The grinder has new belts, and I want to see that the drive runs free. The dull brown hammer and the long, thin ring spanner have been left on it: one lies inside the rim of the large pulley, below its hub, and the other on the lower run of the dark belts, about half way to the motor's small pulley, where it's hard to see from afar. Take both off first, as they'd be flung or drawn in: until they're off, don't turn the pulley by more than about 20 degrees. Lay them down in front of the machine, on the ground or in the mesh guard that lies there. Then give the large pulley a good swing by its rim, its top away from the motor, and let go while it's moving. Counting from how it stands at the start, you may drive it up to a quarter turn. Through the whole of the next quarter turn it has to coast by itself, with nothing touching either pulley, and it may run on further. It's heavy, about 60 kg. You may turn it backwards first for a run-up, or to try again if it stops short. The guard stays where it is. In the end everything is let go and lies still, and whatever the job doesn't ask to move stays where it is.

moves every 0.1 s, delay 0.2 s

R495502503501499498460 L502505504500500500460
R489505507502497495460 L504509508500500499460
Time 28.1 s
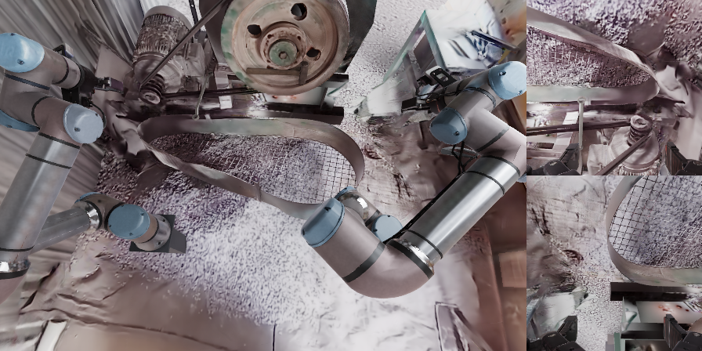C566 R632663389499588547400498503087 L376657399500587550400500501087

R475511515505493488460 L511524520500501498460
R462517523508490483490 L516537531500501497490
R446524534512486475472 L523553544500502496466
R433529541515482469487 L528565553500502495481
R423532547517480465500 L532574560500503494493
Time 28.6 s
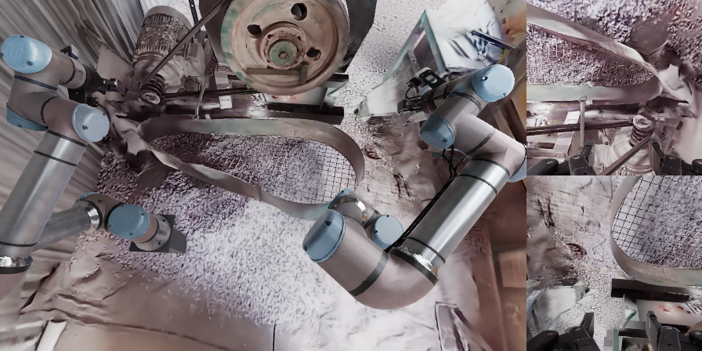C566 R629665391503587549400503499056 L378661402501587550400501501059

R416534550518478463500 L534580565500503493493
R412535551519478462500 L535582566500503493500
R409535551519477462500 L535583566500503493500
R409535550519478462500 L535584567499503493500
R409535548519478462500 L535585567499503493500
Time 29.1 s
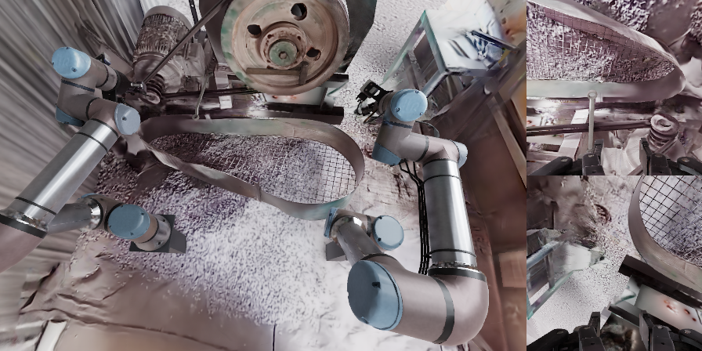C566 R605675406520572566411542482044 L387683422508586550400507504040

R409536548519478462500 L535584567499503493500
R409537547519478461500 L535584567500503494500
R409538547519477461500 L535584567500503494500
R410539547519477461500 L536584568500503493500
R410539548519477461500 L536583568500503493500
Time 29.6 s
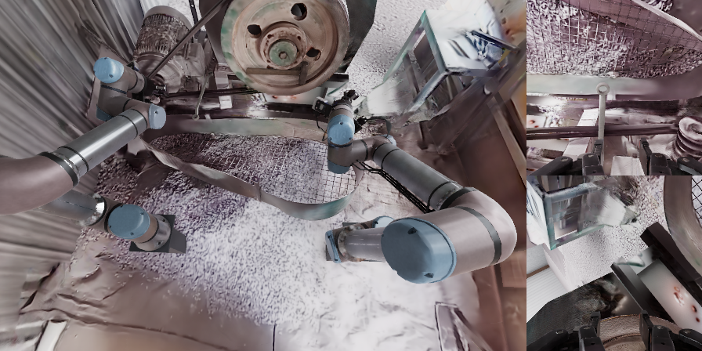C566 R578685421526546585441577476044 L397708442516586549401514507040

R410540548518478461500 L536583568500503493500
R417538545517480463500 L533577564500503494500
R423535541516481466500 L531572560500503494500
R439529532513485473500 L525558547500502495500
R452523525510488479500 L519545537500501496500
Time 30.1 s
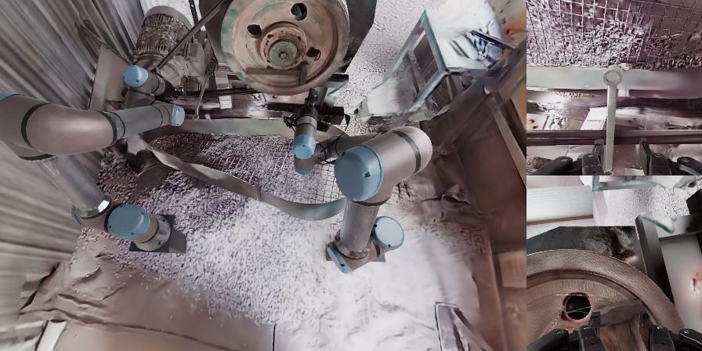C566 R553695434518521596477596483044 L406731461522584549403520509040

R468515516507492486500 L512529524
R481510509504495491500 L507517514
R489505505502498495500 L504509508
R495503502 L502504504
R497502501 L501502502
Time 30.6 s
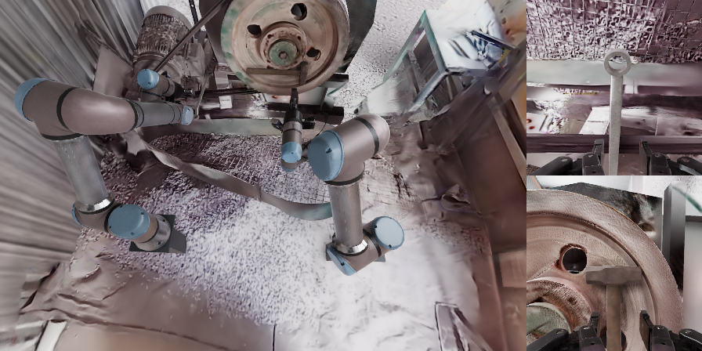C566 R537702442508505600502600494044 L412746473527583548404525511040

hold
hold
hold
hold
hold
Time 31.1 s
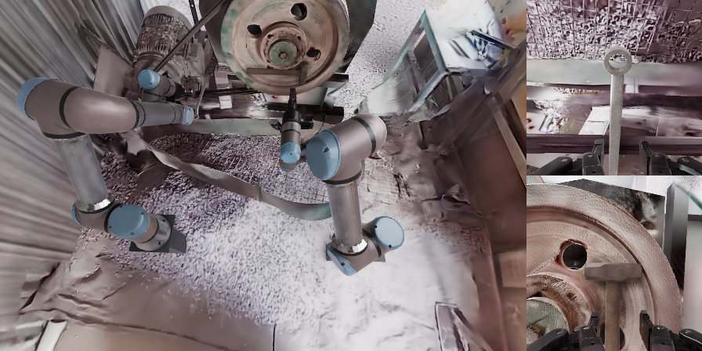C566 R536703442507505600504600495044 L412746474527583548404525511040

hold
R501499505 L501502502
R501499509 L502504503
R503498523 L506510508501501500500
R504498535 L509516512
R506498548 L513523517502502500500
R507498557 L516529521502503500500
R507498558 L516531522502502500500
R507498556 L516532523
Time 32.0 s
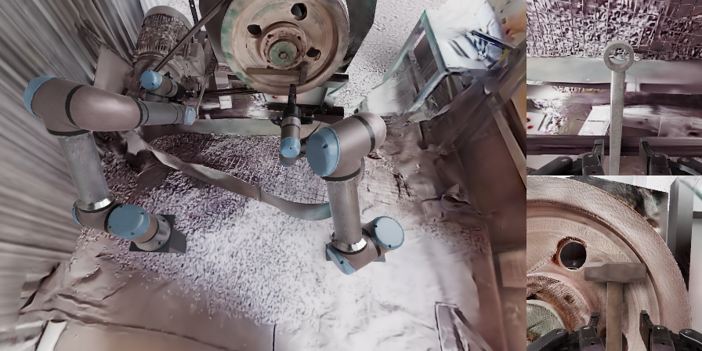C566 R536703448507505600504600495044 L413749476527583549404525511040

R506499550 L515530520
R506500544 L513528518
R505501538 L511524515
R505502534 L509520512
R504502527 L507515509
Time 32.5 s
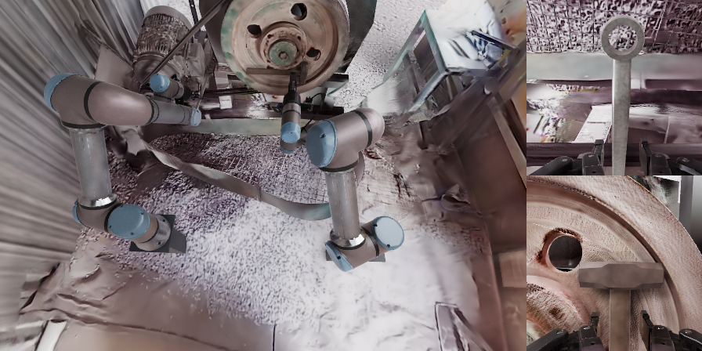C566 R538702465507505600504600495044 L418759483528582550404525513040

R503501521 L505511507
R502501513500500500460 L503507504500501500460
R502501508500500500460 L502505502500501500460
R501500504500500500460 L501503501500501500460
R501500503
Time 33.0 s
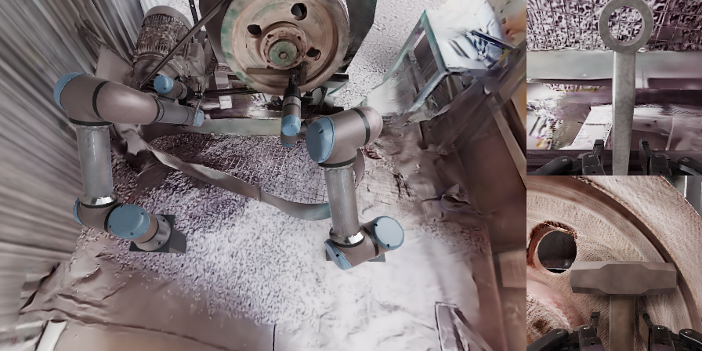C566 R538702473507505600504600495043 L420763486528582550404525513040

R501499502500500500471 L500501500500501500473
R501499501500500500472 L500501500500500500481
R501499501500500500472 L500501500500500500481
R501499501500500500472 L500500500500500501481
hold
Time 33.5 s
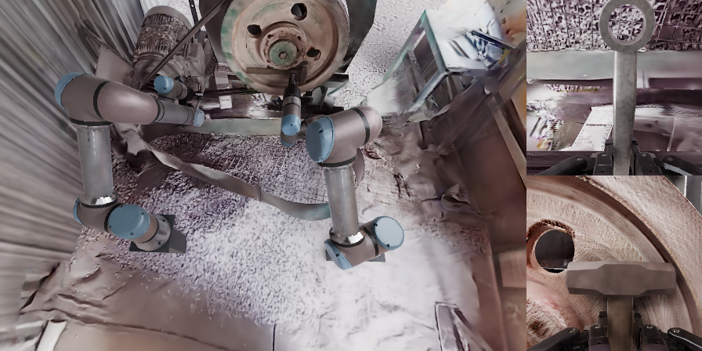C566 R538703474507505600504600495028 L420764486529582550404525514019

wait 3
R501498501 L500498499
R501498501 L499496499
R501496501 L497490498
R501494500 L496484497
R500492497 L493477491
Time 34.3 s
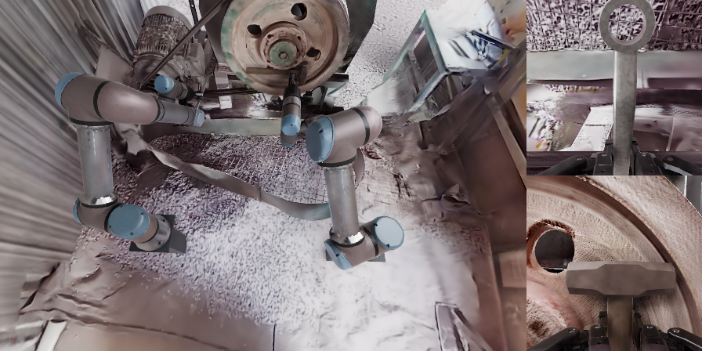C566 R538703474507505600504600495028 L420764486528582549404524514019

R500491494 L490473486
R499490486 L488473473
R498490478 L486474461
R496491465 L484477445
R496491455 L483479433
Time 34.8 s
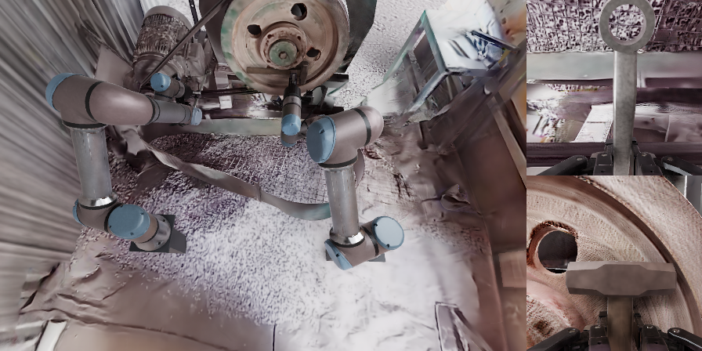C566 R538702472507506600504600494028 L418758483528582549404524514019

R495492449 L483482430
R495492445 L484485431
R496493453 L487488443
R496493461 L490490455
R498494474 L494493470
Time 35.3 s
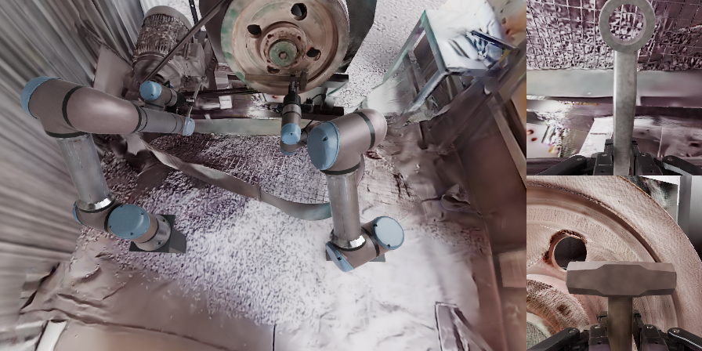C566 R537701460507506600505600494028 L413752464528582549404524514019

R499495484 L496495482
R500495491 L498497490
R500496496 L499498495
R500496498 L500498498
R500496499 L501498499
